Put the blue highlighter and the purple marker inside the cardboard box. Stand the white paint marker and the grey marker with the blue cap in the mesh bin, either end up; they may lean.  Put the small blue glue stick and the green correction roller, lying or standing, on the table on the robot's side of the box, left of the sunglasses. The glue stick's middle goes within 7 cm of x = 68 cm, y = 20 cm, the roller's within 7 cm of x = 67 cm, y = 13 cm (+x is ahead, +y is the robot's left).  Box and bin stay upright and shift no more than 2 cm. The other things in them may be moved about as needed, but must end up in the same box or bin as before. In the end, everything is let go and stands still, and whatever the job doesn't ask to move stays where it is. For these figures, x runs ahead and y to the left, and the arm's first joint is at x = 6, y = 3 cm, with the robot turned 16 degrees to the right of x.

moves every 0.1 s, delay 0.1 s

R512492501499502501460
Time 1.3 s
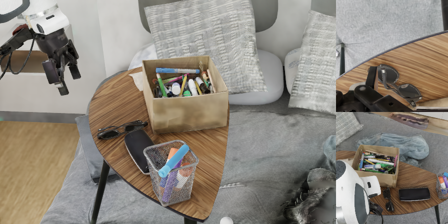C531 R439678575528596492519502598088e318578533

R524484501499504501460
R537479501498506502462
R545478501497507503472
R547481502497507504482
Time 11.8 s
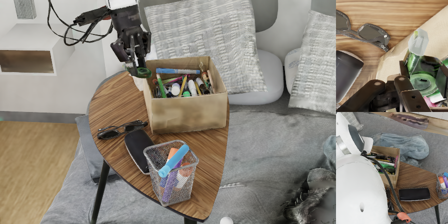C531 R479674589522594472563509578032e368590539

R463520498500505492490
R468524497500504491490
R472528498500505490490
R474533499500505490490
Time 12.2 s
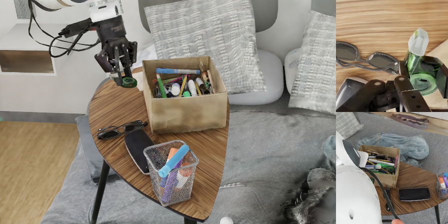C531 R471682590524593472567505574032e363587538

R477528499500504491490
R483525499500502493490
R489520499500501494490
R493517498500500495490
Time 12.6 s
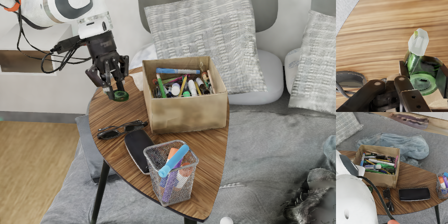C531 R465693590527592471570502571032e362587539

R495516499500499496490
R496514500500499496490
R498513502500499497490
R498512503500499497490
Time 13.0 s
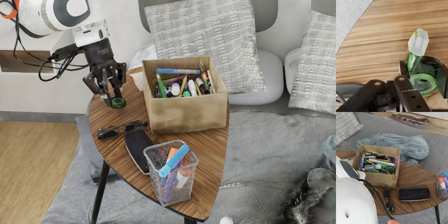C531 R464697589528591470570502571032e362587539

R499512504500499497490
R499512504501499497490
R499512504501499497490
R500509504501499497490
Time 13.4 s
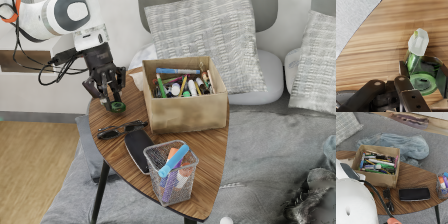C531 R464700589528591470570502571032e363587539

R500506504501499497490
R500503504501499497490
R500502504500499496490
R500501504500499496490
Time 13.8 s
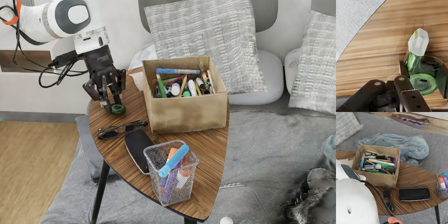C531 R464701589528591470570502571032e364588539

R499502504500499497490
R498502503
hold
hold
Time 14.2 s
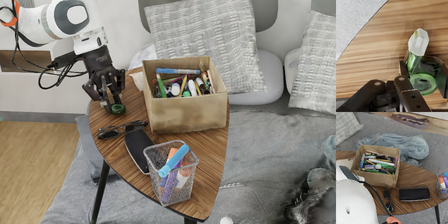C531 R463702590530591470570500572032e363588539

hold
R500498499
R500498499
R500498499
R500498499
R500498499
R500498499
R500498499
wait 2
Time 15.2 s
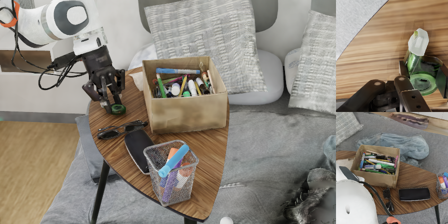C531 R464702590531591471570500572032e363588539

hold
hold
hold
hold
R499501499500500500516
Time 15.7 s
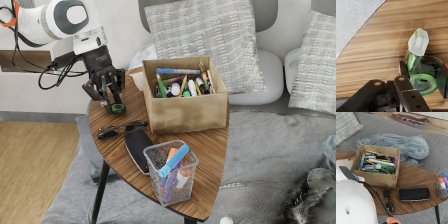C531 R464702590531590471570500572032e363588539

R499501499500500500516
R499500500500500500516
R500500500500500500509
hold
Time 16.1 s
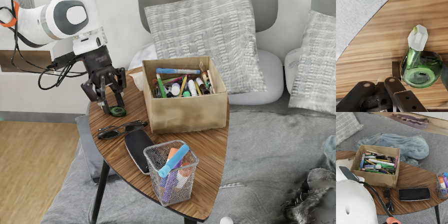C531 R464702590531590470570500572047e363588539

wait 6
R500486500501502500500
R500472500501504500500
R502453501503510499488
R504438501504516499488
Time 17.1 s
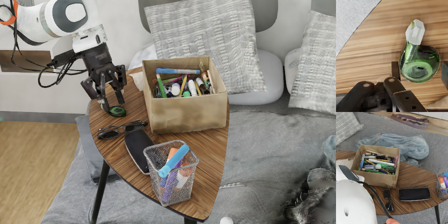C531 R464698590531590471571498571046e361587539

R514433503505520499491
R523435506506522499500
R532451510506522499500
R538467512506520500500
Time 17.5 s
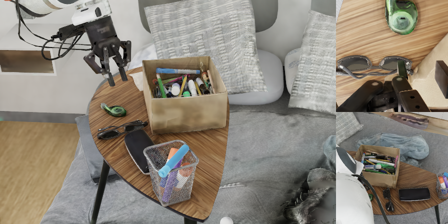C531 R469678589530590469582492557036e358585538

R540482514506518502500
R545496515506518503500
R549503516506518503500
R550507516506518503500
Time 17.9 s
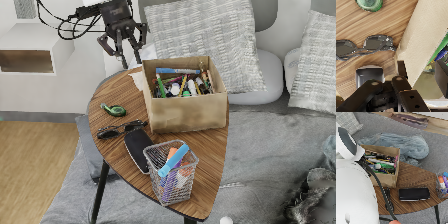C531 R479668589528591469590486542036e364588540

R551513516506518502500
R550518514506517502500
R546521513505516502500
R535520511504513502500
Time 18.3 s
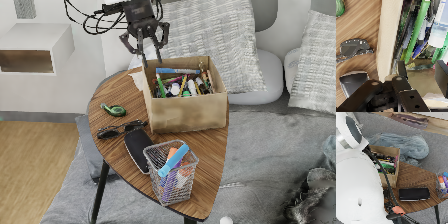C531 R494669591524592470595483525036e377598544

R527523509503511502500
R519524507503510502500
R514523504502509502500
R511522502502508503500
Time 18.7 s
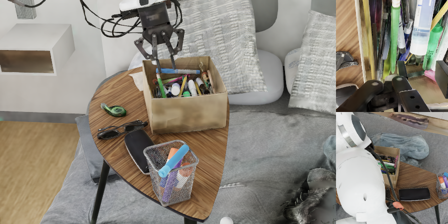C531 R501674591523593470597482516036e384606547

R508520502502507503500
R507518502502506503500
R505517503502506502500
R505517503502506502500
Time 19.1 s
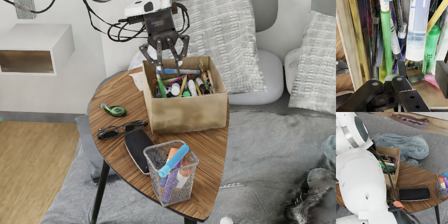C531 R503677590522593470597481513036e386608548

R505517503502505502500
R505516504502505502500
R504514504502504503500
R503512505502503503500
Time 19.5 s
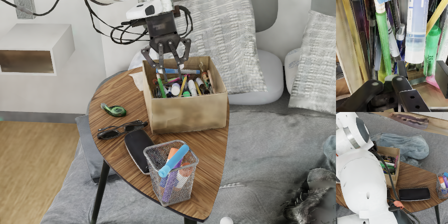C531 R505679590521593470598481510036e387610548

R502511505502503503500
R500510505501502503500
R500510505501502503500
R500508504
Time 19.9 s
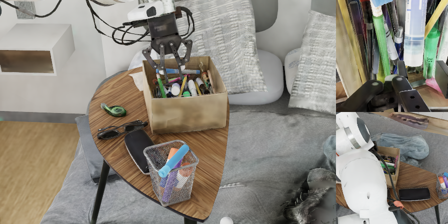C531 R505680590520593470598482509036e388611548

R501505503
R501502501
hold
R500498499
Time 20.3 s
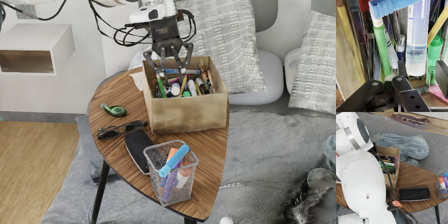C531 R505682591518594470598483507036e389613550

R499498499
hold
hold
hold
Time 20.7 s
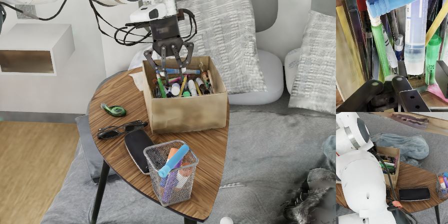C531 R505682591518594471598483507036e389614550

hold
hold
hold
hold
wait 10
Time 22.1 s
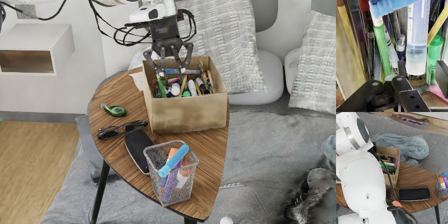C531 R505682591518594470598484507036e389613550

hold
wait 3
R503507497
R504514495
R505518495
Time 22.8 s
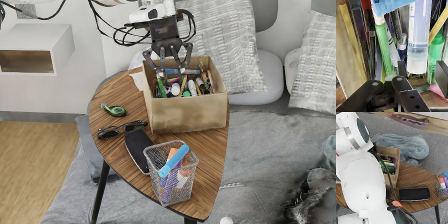C531 R505682590517594470598484507036e389613549

R506520495
R506517497
R505513499
R505510501
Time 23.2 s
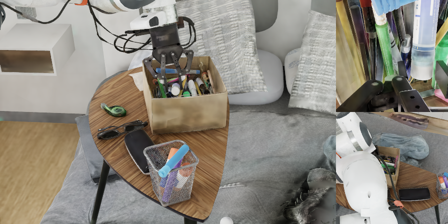C531 R505686589517594470598484508036e389613549

R505510501
R505510501
R505510501
R505510501501500499464
R505510501501500499464
R505510501501500499467
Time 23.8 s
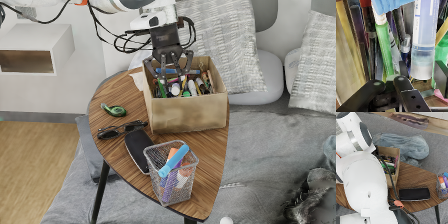C531 R505686589518594470598484508028e389613549

R503509501501501499477
R502508501500501500479
R502508501500501500479
R502508501500501500479
R502508501
R502508501
R502508501
R502508501
R501504500
R500499498
R497489495
R495479492
R492464488
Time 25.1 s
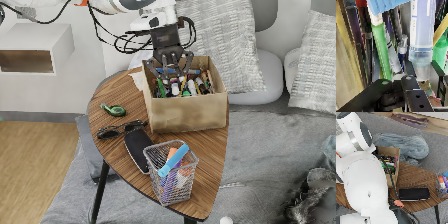C531 R506686588518594470598483508021e389612548

R488451486
R487458489
R487471494
R488485498
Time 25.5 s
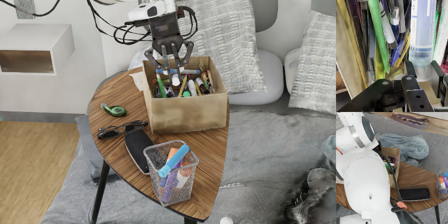C531 R506676585520593470598481506021e387609546

R491494500
R492497500
R494496501
R496495501
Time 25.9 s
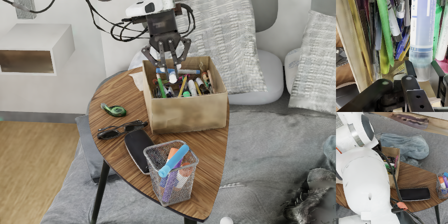C531 R504675584519593470598483507021e386607546

R498495501
R500496500
R501498500
hold
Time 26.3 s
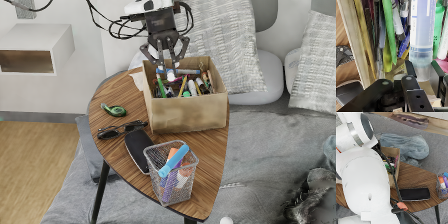C531 R503673584518594470598483507021e385607546

hold
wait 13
R495488504502499500490
R489476508504498500490
R477472514506498500490
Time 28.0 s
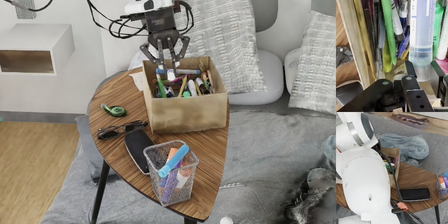C531 R503672586518594472598483507021e385606546

R465471516506498500490
R458475515505498500490
R452486514504497500490
R449496514504498500490
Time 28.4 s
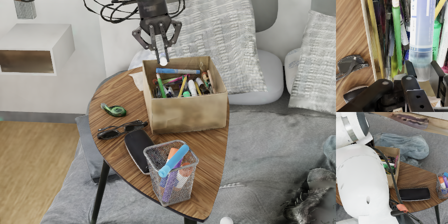C531 R496665593518596479598483509021e381602545

R450504513505499499490
R452513511505500498490
R454520510505500497490
R455524508505500497490
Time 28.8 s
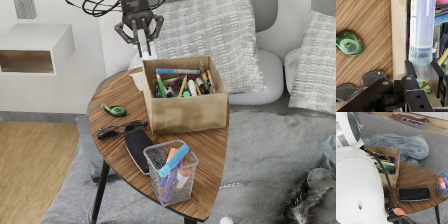C531 R484666601517597485598485512021e373595543

R459531505505501498490
R462535503506501498490
R466537501506501497490
R472541498506501497490
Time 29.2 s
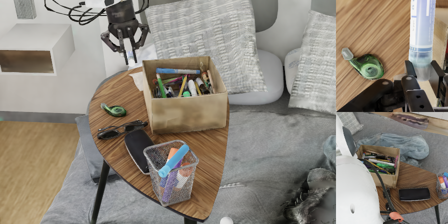C531 R475675607517598491598484514021e368591541

R475542496506501497490
R479540495506501498490
R483529494505502498490
R487523493504502498490
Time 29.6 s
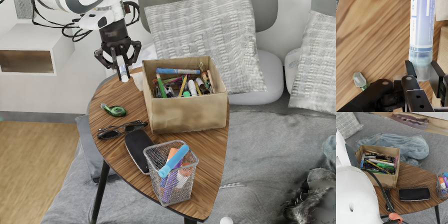C531 R469690609517598497597483515021e367590540

R490519493503502498490
R492518494503502498490
R493517495503502498490
R494516495503502498490
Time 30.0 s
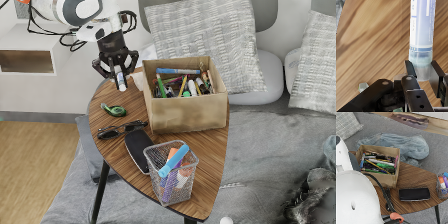C531 R468694608517598499597483515021e367590540

R495514496503502498490
R496513496503502498490
R497512496502502498490
R497512496502502498490
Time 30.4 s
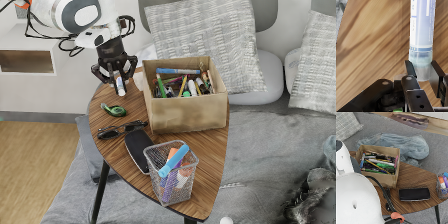C531 R467698608518598501597482515021e367590539

R497512496502502498490
R498509496502502498490
R497507496
R497507495
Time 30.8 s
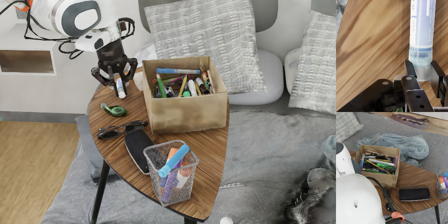C531 R467699608518598502597482515021e368590539

R497507495
R497507495
R496507495
R496506495
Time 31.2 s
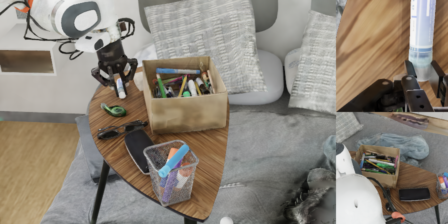C531 R467700608519598503597481515021e368590539

R496504495
R496502496
R496501496
R496501496
